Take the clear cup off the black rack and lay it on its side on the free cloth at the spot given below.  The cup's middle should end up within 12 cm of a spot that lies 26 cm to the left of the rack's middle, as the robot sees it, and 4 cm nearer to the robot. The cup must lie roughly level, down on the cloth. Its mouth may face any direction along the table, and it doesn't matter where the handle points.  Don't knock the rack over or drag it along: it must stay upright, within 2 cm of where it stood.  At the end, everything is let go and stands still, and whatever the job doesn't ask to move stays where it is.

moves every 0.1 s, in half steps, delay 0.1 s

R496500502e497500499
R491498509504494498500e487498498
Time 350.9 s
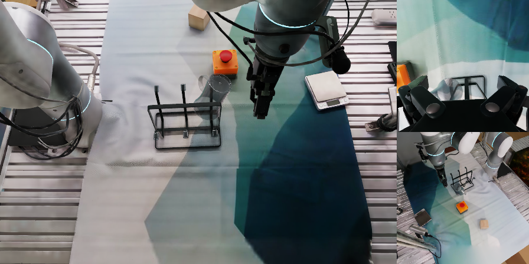C568 R534667339500600501504499600092e428515334

R482496517509486495500e473496497
R471494523512482493500e460494494
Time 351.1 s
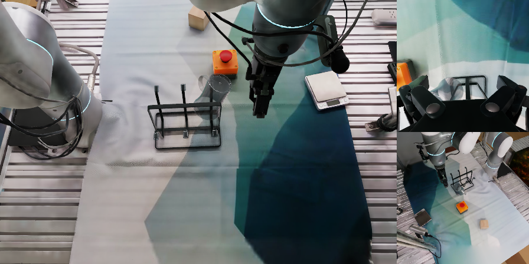C568 R533667341501600504499496600092e426514333

R463492527514480492500e449494494
R456492531515476490500e439494493
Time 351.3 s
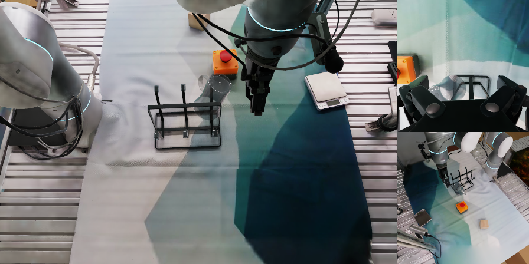C568 R529667344503600509491491599092e421514333

R454490532516472487500e428496494
R447490529514470483500e422498495
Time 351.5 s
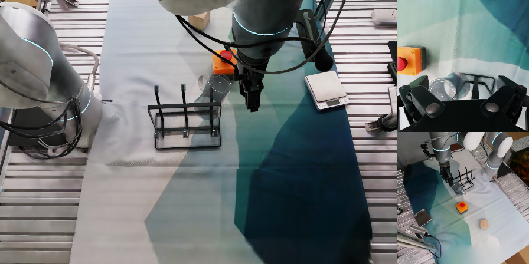C568 R525666347506599516479486597092e415513332

R448490526513472482500e417500498
R446492523512472480500e415504499
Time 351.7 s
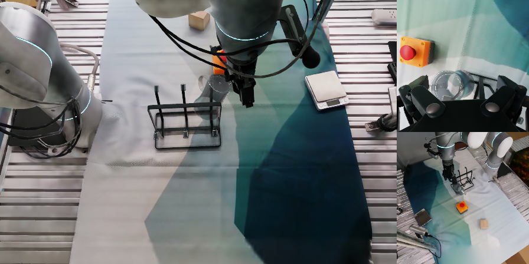C568 R521665351511597522468483593092e408513332

R450494516509472479500e417506502
R450496509506476478500e418510504
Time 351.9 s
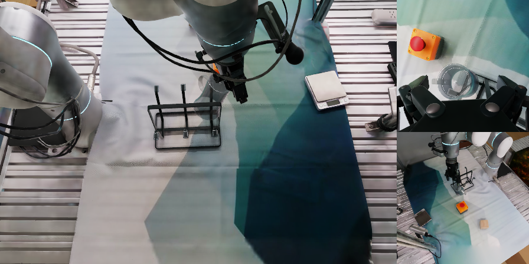C568 R517664353516595527456482588092e401514332

R455500505504478477500e421512507
R458502498500480479500e429512507
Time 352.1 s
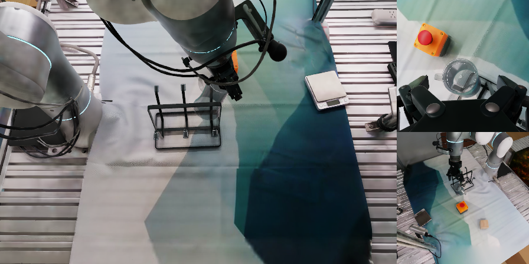C568 R513664354521593530447485583092e394515333

R461504496499484482500e439512509
R470502496498486485500e449512507
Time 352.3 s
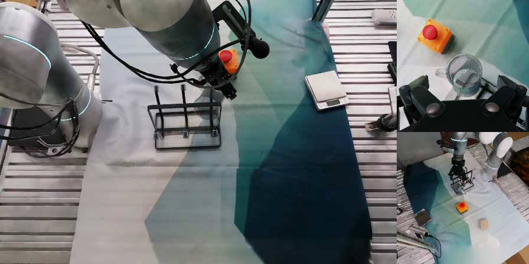C568 R509664354525591532441489580092e388516333

R478502494499490489500e463510507
R486502496499496494500e477506504
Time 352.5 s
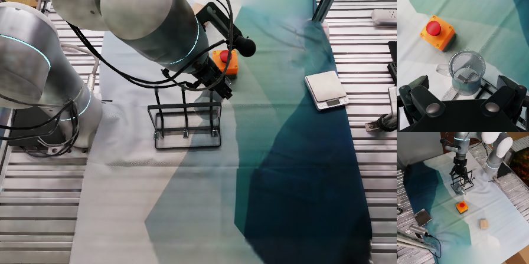C568 R507664354528590533437491577092e384517334

R494500497e488504502
hold
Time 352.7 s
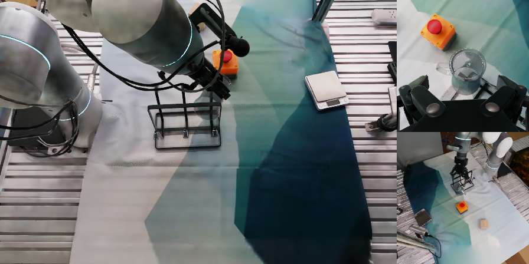C568 R506665353528590532437492577092e383517334

hold
hold
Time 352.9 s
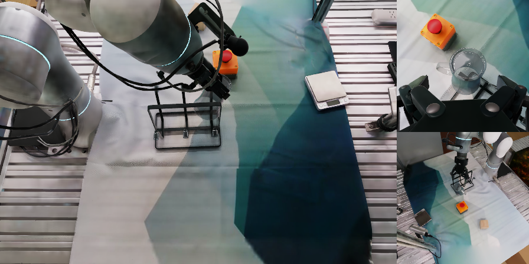C568 R506664353529590532437492577092e383517334

hold
R502512499
R507524501
R505532502
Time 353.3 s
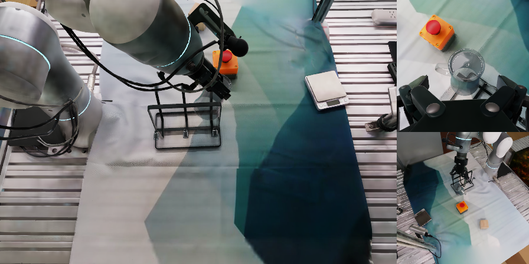C568 R508665353530590532437493578092e385517334

R503534505
R504534507
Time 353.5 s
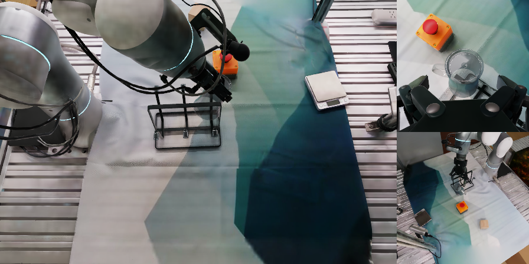C568 R509668353530590532437493578092e390515333

R504536507
R504534507
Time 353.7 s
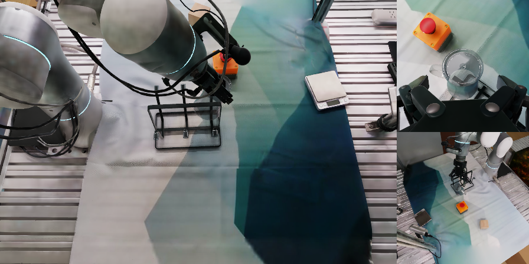C568 R509671353530590532437493578092e395515333

R504532511
R508530514
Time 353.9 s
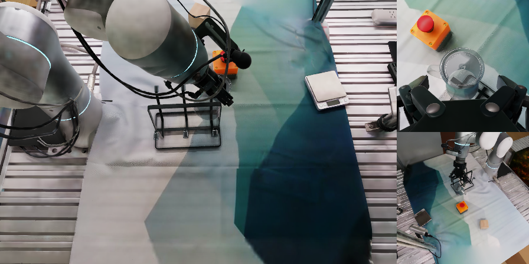C568 R510674353530590532438493578092e400514333

R506530515
R503528514
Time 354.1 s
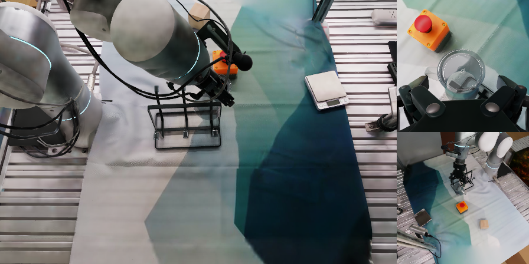C568 R511676354529590532437493578092e404513333

R502524512
R501518511
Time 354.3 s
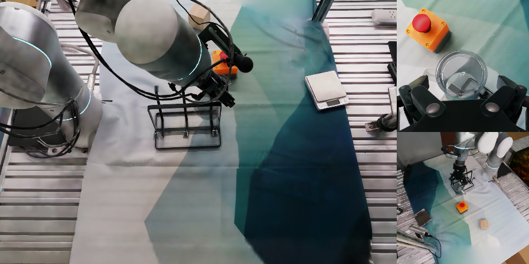C568 R511678355529590532437493578092e408513333

R502512508
R503506505500498500460
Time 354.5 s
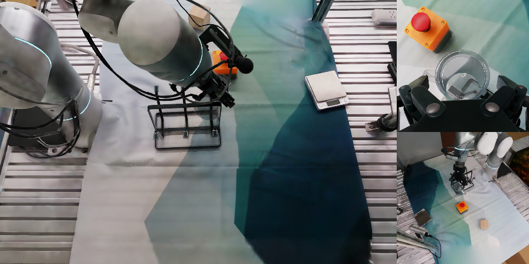C568 R511680355529590532437492578092e410513333

R503504505500498500460
R502502504500498500460
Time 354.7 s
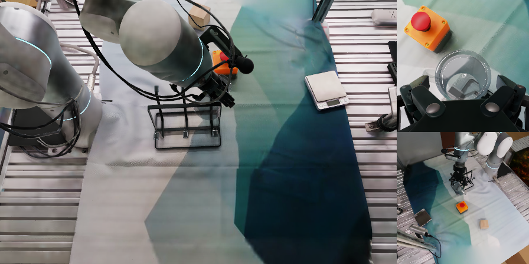C568 R511680356529590532437492577075e411513333

R502500504500498500460
R502500504500500500460
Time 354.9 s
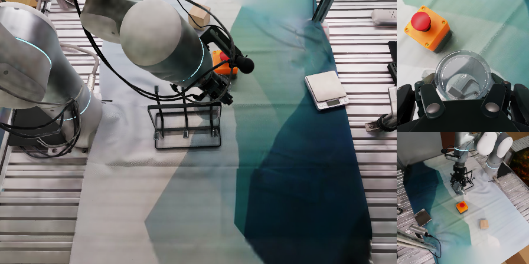C568 R511680356528590532437492577071e411513333

R501500502500500500460
R501500502500500500460
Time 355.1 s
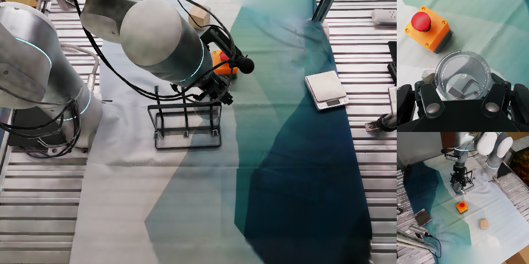C568 R511680356529590532437492577071e411513333

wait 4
R502488504
R505476504
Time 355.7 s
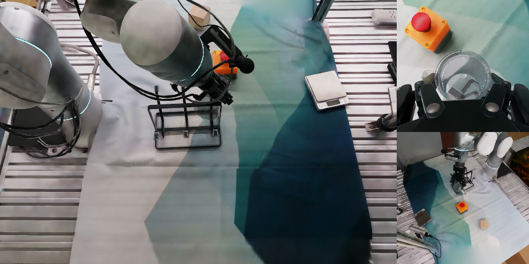C568 R511680356528590532437492577071e410513333

R506474503
R508472502
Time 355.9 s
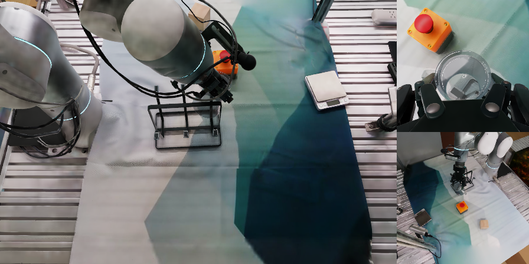C568 R511677357528590532437492577071e408513333

R506470503
R509466504
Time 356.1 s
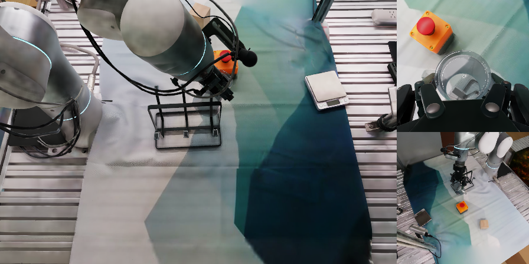C568 R511675357527591532437491577071e404513333

R511464503e456504520
R511462503e456504524
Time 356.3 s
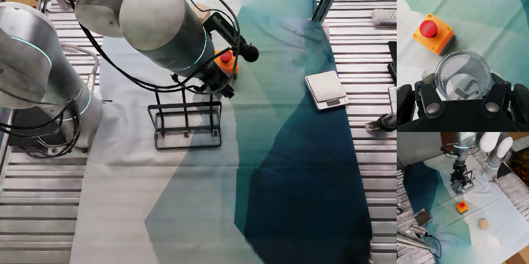C568 R511673358527591533437491577071e401514334

R511462503
R514462504
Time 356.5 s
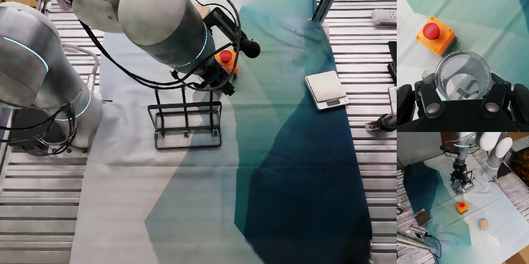C568 R512670358527590533437491577071e397514335

R512464505
R511464508
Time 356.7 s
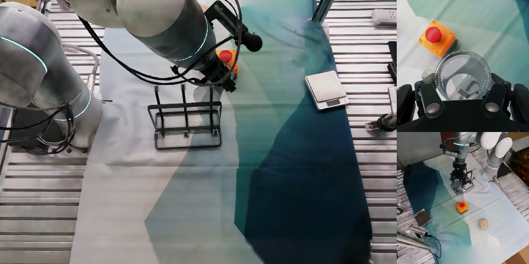C568 R512667359527590533437491577071e394515336

R511464508
R511464508
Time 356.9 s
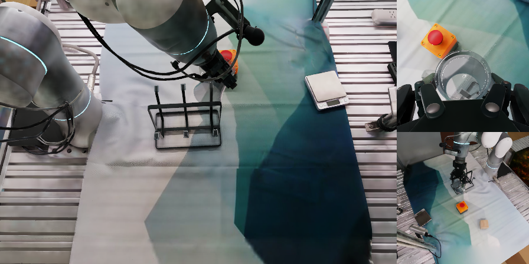C568 R513664360527590533437491577071e391515337

R511462508
R511462508
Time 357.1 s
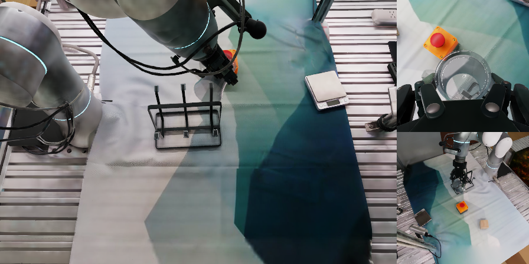C568 R513661361527591533437491577071e389516337

R511474503
R510476506e481504520
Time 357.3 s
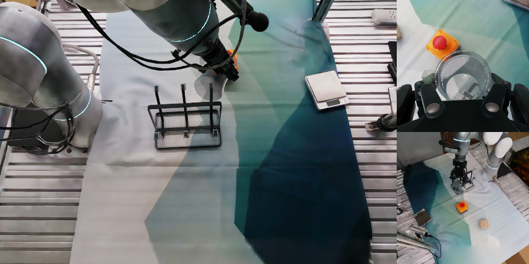C568 R514659362528590533437492577071e387516338

R503474510e479506521
R508466514
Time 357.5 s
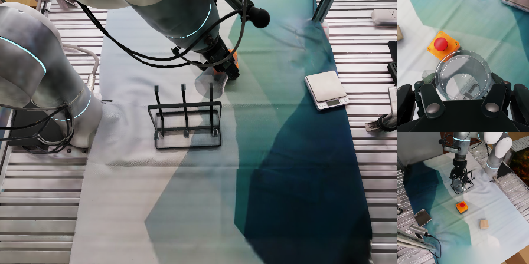C568 R513657363527590533437491577071e385516340

R510464515
R509466516
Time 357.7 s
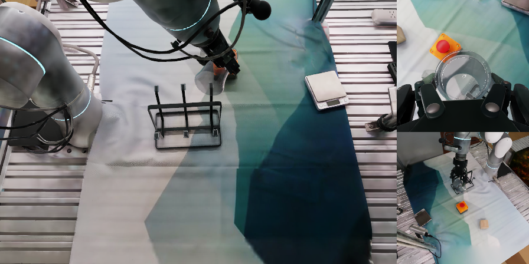C568 R514655364528590533437491577071e383517341

R508470514
R507470517
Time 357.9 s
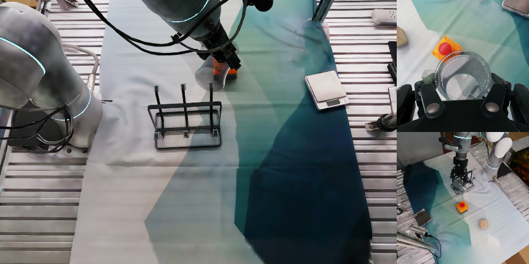C568 R514652365528590533437492577071e381518341

R506472519
R505472522
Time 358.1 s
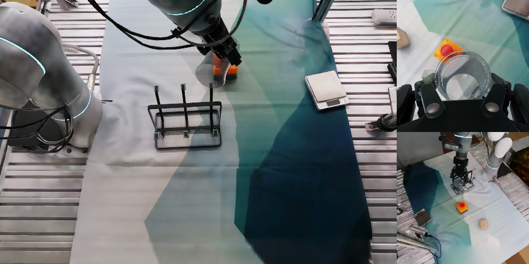C568 R514650367528590532437491578071e379518342

R505472525
R505472525
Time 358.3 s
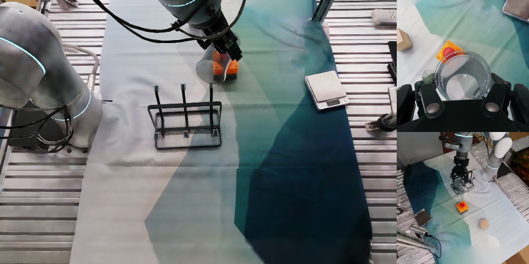C568 R514648369528590532438491578071e378519342

R505472525
R504474523
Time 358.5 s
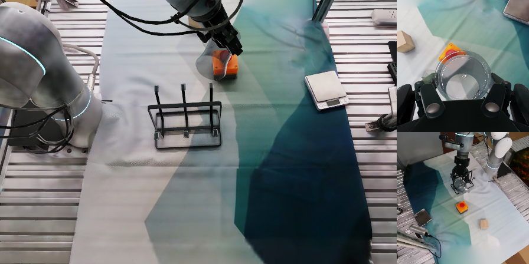C568 R514646371528590532437491578071e377519342

R503482514
R504490507e495502512
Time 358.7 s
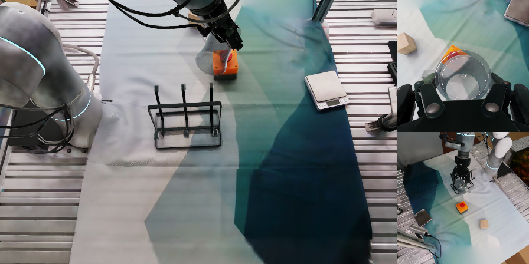C568 R515644373528590532437492577071e376519343

R501496502e497502511
R504496498
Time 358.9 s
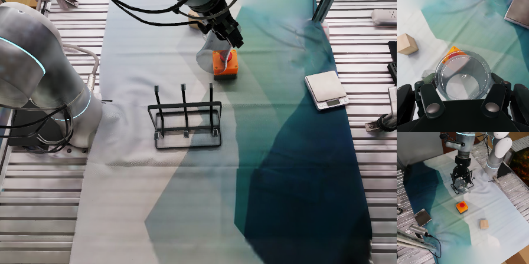C568 R514644373528590533437492577071e376519343

R504496498
R502496499
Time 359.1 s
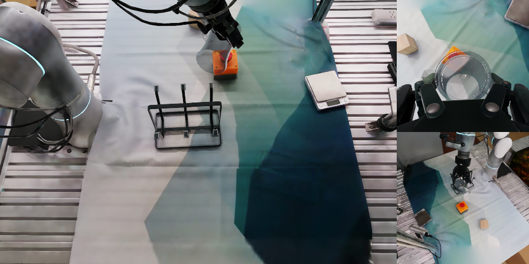C568 R515644373528590532437492577071e375520343

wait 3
R499500507501498502490e507498496
R491508530501494511490e529490482
R477520563503488521490e564478463
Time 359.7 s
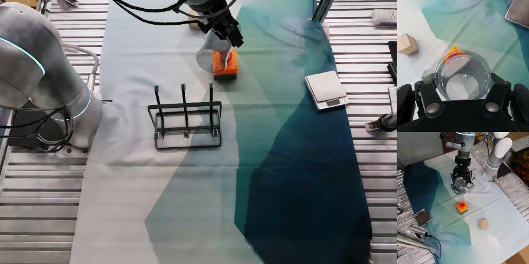C568 R514644375525591533436490576071e378519342

R463534591502482533490e602472448
R450546608498476542490e638470447
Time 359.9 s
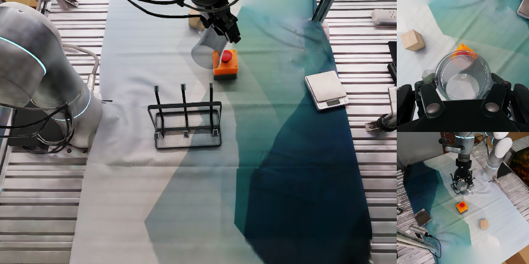C568 R510647382514593534434483573071e386516338

R437556613490474549490e672476460
R426568610482472554490e696486483
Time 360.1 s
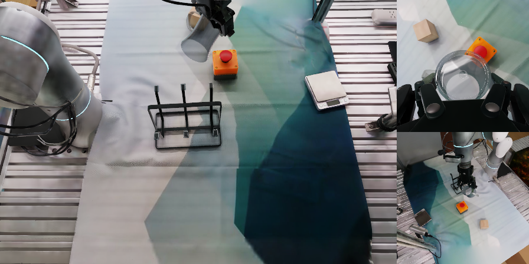C568 R503652391496595530433475569071e400514334

R418582600472468552490e715504516
R416596580462470551490e721524556
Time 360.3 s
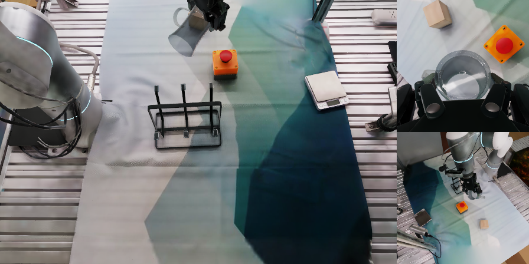C568 R496659398477595519431470566071e418514335

R414602563452470545490e710544594
R421608543442468536490e689566631
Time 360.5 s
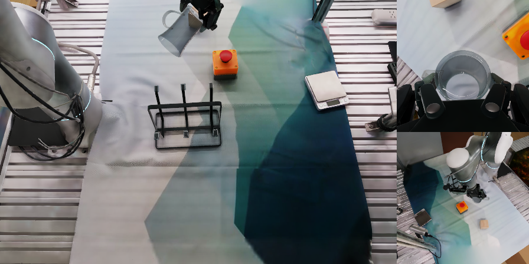C568 R488668403461592500431471566071e437517342

R433608528438468528490e659584659
R446604514436470517490e622596672
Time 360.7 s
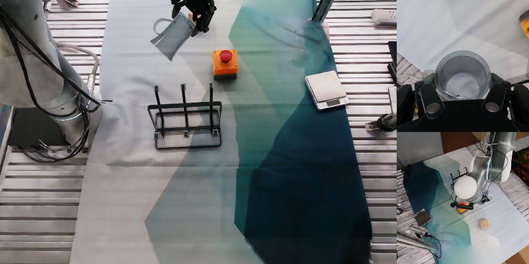C568 R482676404454586476427479565071e452524355

R461596503438470507490e587602674
R470582500444472501490e552600661
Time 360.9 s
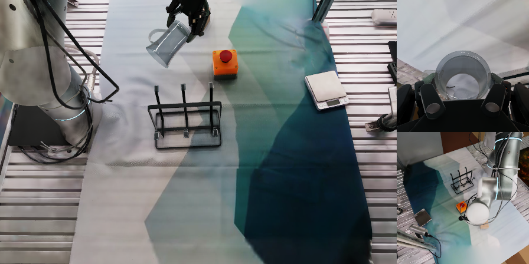C568 R479685403456577454421491561071e461532370

R479568500452476497490e526590639
R488552500465482494490e510572604
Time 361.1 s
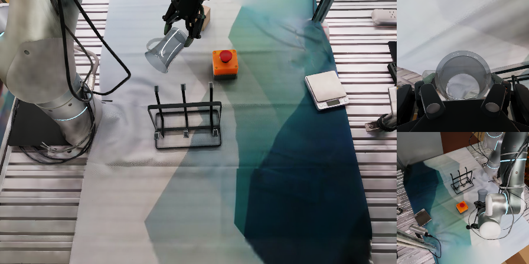C568 R477691402461568438416503555071e464541383

R494532501479488495490e501546564
R500516500492494498490e499520528
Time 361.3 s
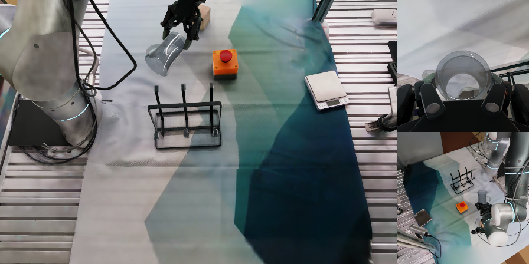C568 R476694402465563431414508551071e465545389

R502506499
hold
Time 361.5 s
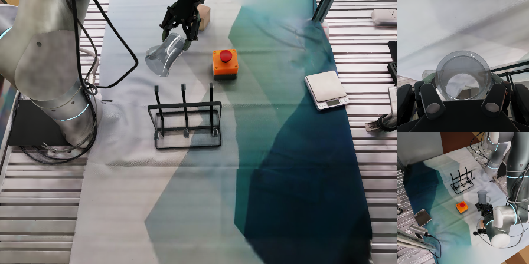C568 R476694402466563430414509550071e465547391

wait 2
R502514499
R502526499
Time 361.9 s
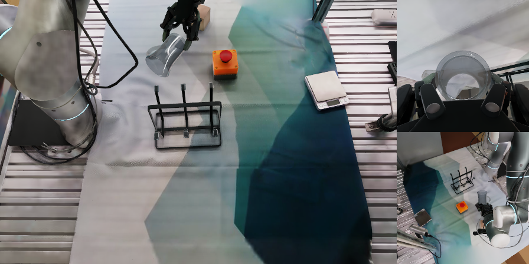C568 R476695403466563430414509550071e465547391

R498528496
R498528496
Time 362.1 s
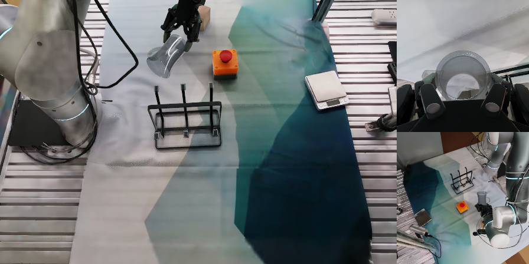C568 R476698403466563430414509550071e466548392

R498526496
R498522496
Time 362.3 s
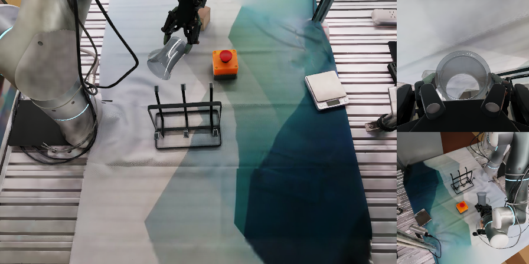C568 R476700403466563430414509550071e466549393

R498516496
R499510498498500501522
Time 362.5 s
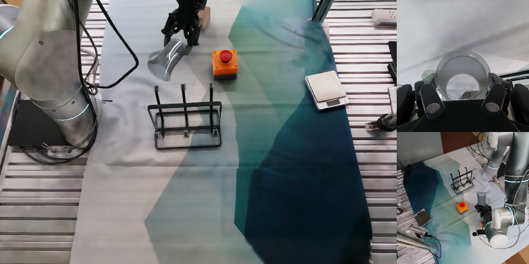C568 R476701402466563430414509550071e467550394

R499506498500500500522
R499506498500500500522
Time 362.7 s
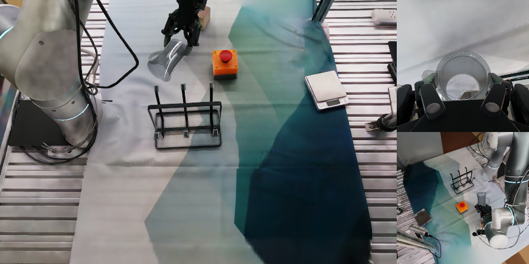C568 R476702403466563430414509550076e467550394

R498504496498500501516
hold
